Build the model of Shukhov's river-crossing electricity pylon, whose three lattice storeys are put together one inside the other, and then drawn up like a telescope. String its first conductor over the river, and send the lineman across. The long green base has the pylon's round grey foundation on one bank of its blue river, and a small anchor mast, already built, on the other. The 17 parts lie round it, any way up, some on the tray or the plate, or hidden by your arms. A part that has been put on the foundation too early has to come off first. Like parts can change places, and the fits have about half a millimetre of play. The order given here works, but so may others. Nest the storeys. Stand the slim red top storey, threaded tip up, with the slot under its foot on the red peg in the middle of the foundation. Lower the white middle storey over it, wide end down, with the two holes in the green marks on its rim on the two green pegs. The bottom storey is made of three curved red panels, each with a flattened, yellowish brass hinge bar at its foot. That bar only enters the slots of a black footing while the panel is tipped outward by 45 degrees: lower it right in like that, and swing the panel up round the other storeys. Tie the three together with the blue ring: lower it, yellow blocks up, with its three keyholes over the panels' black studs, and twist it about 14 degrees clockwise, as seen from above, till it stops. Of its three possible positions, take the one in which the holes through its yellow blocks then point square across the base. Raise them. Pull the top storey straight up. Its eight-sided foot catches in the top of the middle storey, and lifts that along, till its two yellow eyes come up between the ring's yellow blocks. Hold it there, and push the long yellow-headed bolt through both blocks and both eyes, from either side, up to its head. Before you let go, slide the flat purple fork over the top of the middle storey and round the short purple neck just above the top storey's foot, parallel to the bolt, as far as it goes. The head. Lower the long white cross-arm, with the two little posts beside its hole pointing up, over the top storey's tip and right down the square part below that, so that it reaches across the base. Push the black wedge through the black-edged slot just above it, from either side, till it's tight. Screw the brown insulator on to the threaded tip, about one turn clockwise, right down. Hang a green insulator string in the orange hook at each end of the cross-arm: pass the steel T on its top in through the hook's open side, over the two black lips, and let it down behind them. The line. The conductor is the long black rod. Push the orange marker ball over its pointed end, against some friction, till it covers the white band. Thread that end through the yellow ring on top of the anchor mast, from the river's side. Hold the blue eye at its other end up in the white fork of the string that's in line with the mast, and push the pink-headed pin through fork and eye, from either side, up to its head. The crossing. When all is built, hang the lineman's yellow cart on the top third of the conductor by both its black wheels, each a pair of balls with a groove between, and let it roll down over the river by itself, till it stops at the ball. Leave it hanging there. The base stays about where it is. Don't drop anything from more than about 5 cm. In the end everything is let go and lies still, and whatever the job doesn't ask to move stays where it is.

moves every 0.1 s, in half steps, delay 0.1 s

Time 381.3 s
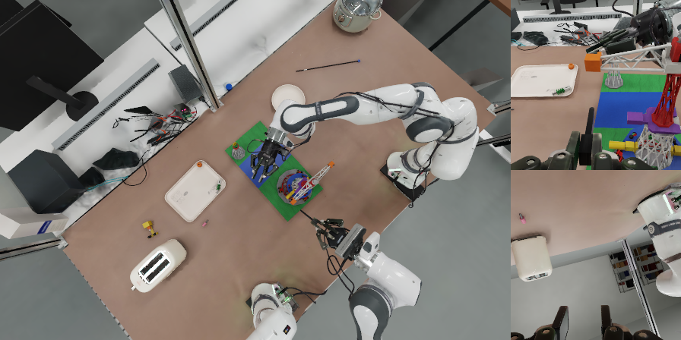C582 R502726269459526413584474452030e640665321 L562705231433547557567505575011e581698078

L609462595541520532490
L564472587529514519490
L521478579520506514490e522476549
L499482555513500510490e516470538
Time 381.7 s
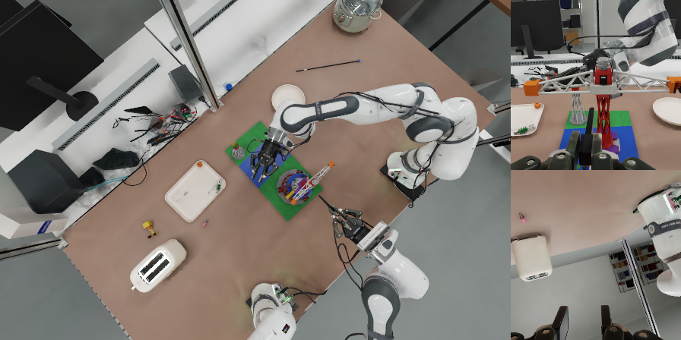C582 R502725269458526413584474452030e640665321 L573701243434529570573501568011e584702082

L499488533507498504490
L513498515
L520500505
L521500504
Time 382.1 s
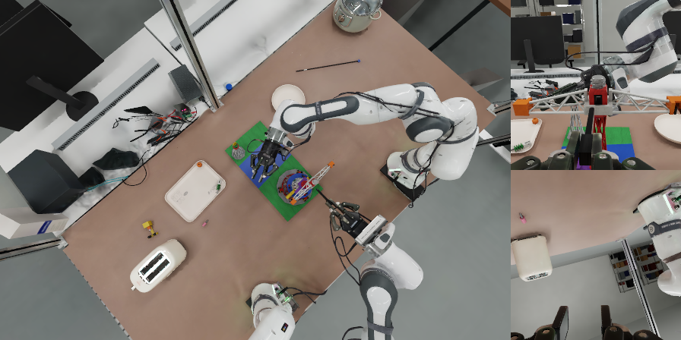C582 R502725269458526413584474452030e640665321 L570700246433524570572501569011e585702085

L520502505
L517504505
L511508503
L506506503
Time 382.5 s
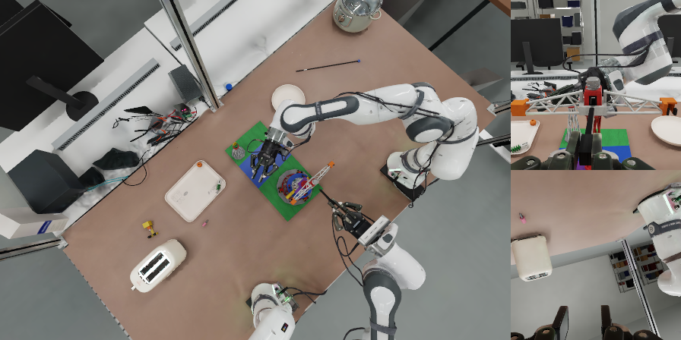C582 R502725269458526413584474452030e640665321 L573699247433524570572500569011e585700085

L499504501
L499502501
hold
hold
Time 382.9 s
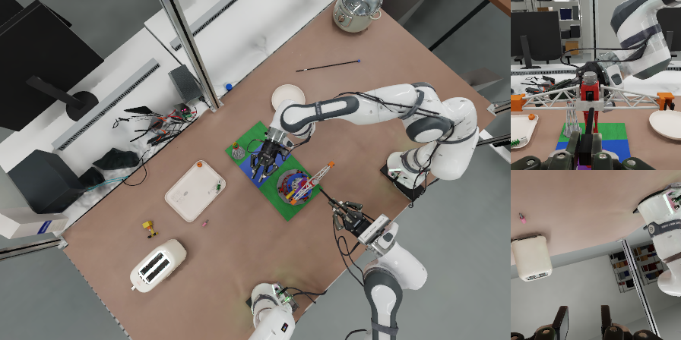C582 R502725269458526413584474452030e640665321 L573700247434527570573500569011e585697086

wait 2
L499496499
L497496497
L497494497
L497494497
L497494497
L497496497
L497496497
L496496499
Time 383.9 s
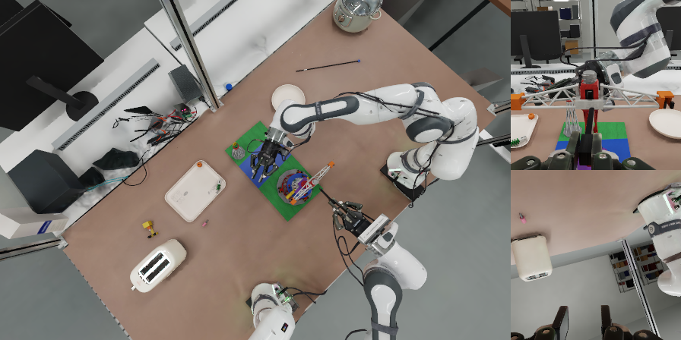C582 R502725269458526413584474452030e640665321 L573700247434526570573501569011e585697086

L496496499
L496498499
hold
hold
